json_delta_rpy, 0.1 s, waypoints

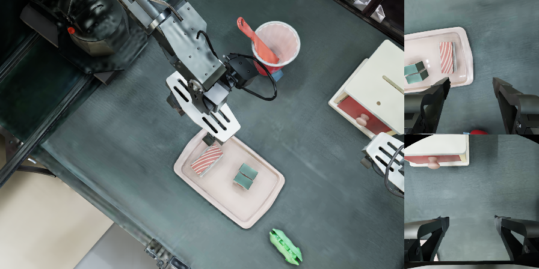R 76 -196 143, 14 -1 -99, -10 -100 0, 64. L -61 145 128, -10 0 -99, 18 98 -2, 63. Camera -189 37 865, 16 11 -98, 61 -80 1

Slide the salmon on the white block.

{"right": {"position": {"x": -0.1, "y": -0.1, "z": -0.4}, "rotation": {"roll": 0.0, "pitch": -0.1, "yaw": 0.0}, "grip": 1.00}, "left": {"position": {"x": 7.6, "y": 12.2, "z": 2.0}, "rotation": {"roll": 0.2, "pitch": -0.5, "yaw": 0.0}, "grip": 1.00}}
